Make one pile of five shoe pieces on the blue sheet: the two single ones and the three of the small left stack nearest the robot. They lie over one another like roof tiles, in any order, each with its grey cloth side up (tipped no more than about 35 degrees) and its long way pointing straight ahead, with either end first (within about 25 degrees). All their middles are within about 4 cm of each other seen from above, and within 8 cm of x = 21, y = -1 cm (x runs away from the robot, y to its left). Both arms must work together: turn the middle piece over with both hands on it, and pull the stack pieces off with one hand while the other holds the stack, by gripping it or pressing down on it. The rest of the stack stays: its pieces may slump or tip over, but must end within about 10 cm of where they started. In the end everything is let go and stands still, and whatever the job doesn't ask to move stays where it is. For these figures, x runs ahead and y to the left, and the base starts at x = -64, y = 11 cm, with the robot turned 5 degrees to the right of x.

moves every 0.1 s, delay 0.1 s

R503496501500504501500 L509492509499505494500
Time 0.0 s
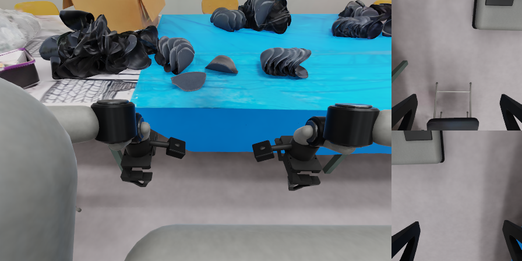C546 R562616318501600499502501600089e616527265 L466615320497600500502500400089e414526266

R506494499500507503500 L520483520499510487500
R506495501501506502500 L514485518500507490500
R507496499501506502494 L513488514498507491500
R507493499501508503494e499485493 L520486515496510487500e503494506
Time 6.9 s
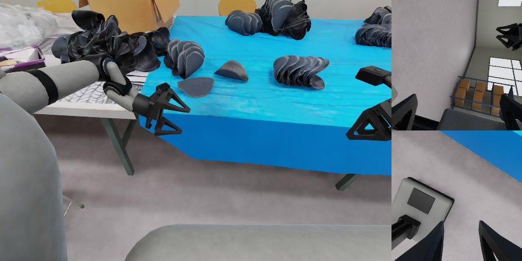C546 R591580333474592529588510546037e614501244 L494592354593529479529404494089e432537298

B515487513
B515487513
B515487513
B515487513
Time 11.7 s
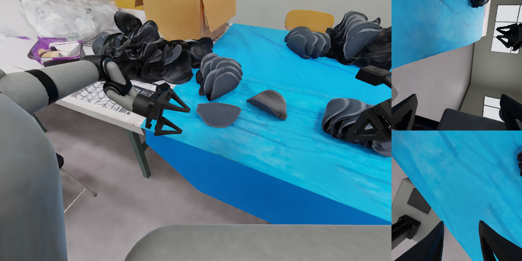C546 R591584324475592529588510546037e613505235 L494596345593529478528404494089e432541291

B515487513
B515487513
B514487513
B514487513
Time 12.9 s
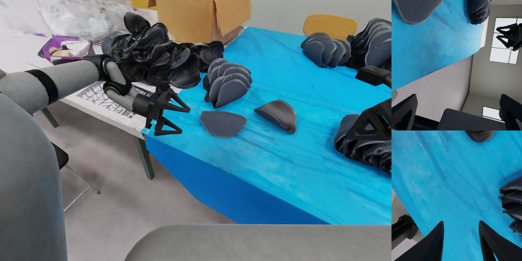C546 R591581328474592528587510547037e615502239 L493593348594529480529404494089e432538292

B514487513
B514487513
B515487513
B515487513
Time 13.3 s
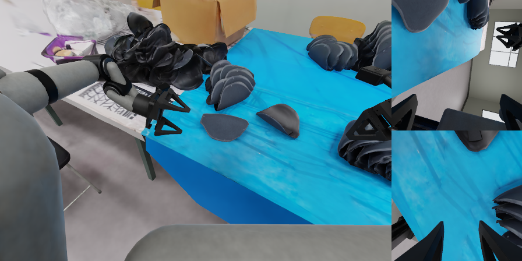C546 R591584328474592529588510546037e614505239 L493595349593529479528404494089e431540294

B515487513
B514487513
B514487513
B514487513
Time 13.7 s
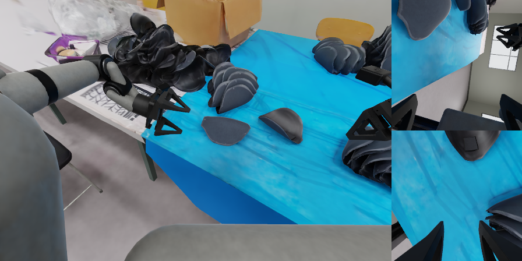C546 R586582327475592529588510546037e609503238 L489594348593529479528404494089e427539293

B514487513
B515487513
B515487513
B515487513
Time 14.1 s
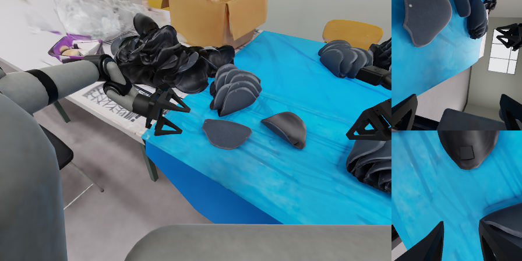C546 R587582325475592529589510545037e608503236 L490594347593529478528404494089e427539293

B514487513
B514487513
B514487513
B514487513
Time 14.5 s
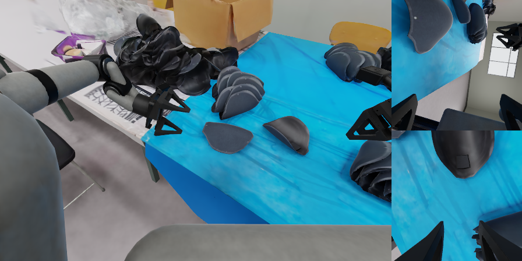C546 R591583325475592529589510545037e613504236 L494595348593529477528404494089e431540294

B514487513
B514486513
B514486513
B514487513
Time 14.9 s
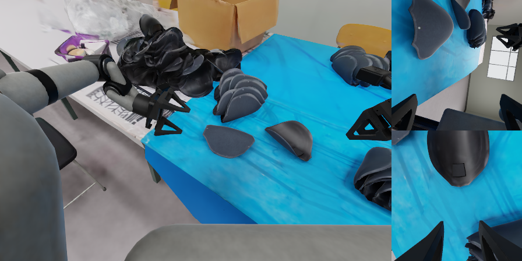C546 R590582327475592529589510545037e612503238 L493594349593529478528404494089e430539295

B514487513
B515487513
B515487513
B515487513
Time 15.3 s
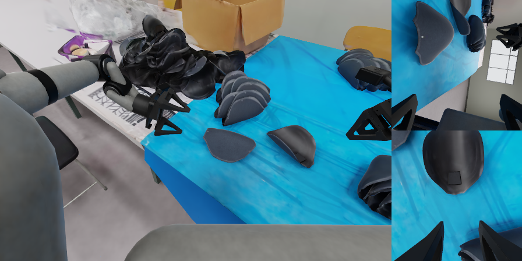C546 R588583328475592529588510546037e610504239 L491595350593529478528404494089e429540295

B514487513
B514487513
B514487513
B514487513
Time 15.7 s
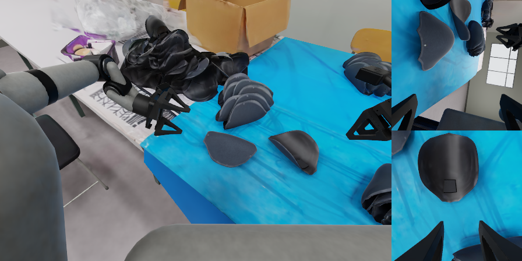C546 R592581327475592529588510546037e614502238 L494593349593529478528404494089e432538294

B514487513
B514487513
B515487513
B515487513
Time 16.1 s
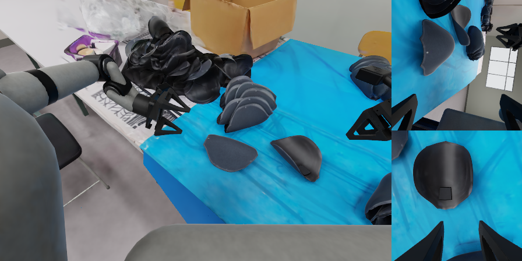C547 R589583328475592529588510546037e611504239 L492595349593529479528404494089e430540294

B511490509
B507494505
hold
hold
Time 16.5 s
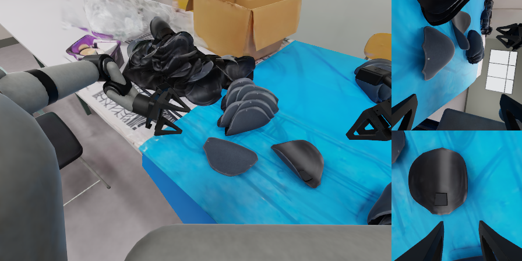C546 R588580324475592529589510545037e609501235 L491592347593529478528404494089e428537292

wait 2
R498512504 L512509499500499499500
R497525508500499500500 L524518497
R496525506 L522518496
R495525505 L522519493498500500500
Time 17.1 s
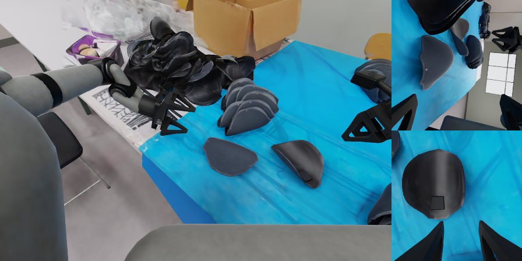C546 R587587325474592528588511545037e610503238 L497595347594527479526404493089e429539293

R497522508501499500500 L521516497
R497522507 L520515497
R497517502 L515513496
R499514504 L507507497
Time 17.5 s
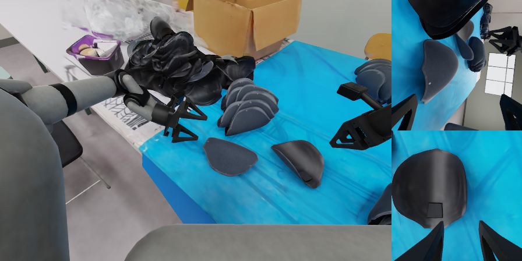C546 R586593328474592529588511546037e611506243 L504600346594527480526404494089e431542294

R498513505500499500500 L502503498
R498514503 L500503499
R498511502 L500503499
R499509502 L500503499
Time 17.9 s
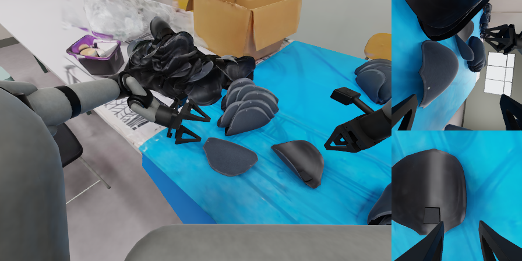C546 R585597330473592529588511546037e612507246 L505600346594527480526404494089e431543294

R500508502 L499503498
R500507502 L499502499
R499507501
R499507501
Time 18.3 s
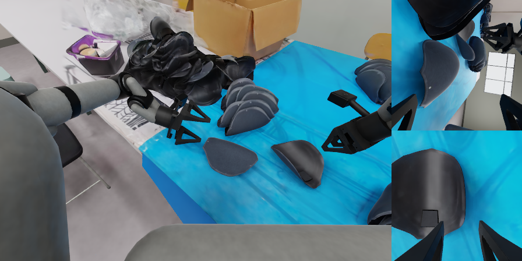C546 R585599330474592529588511546037e612508248 L505600346594527480526404494089e431543294

R499507501500499499500
R500505501
R500503500
R500502500
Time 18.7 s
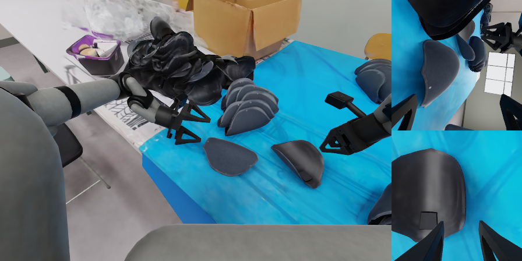C546 R585601331474592528588510547037e612509249 L505601346594527480526404494089e431543294

R501502500
R500502500
hold
hold
hold
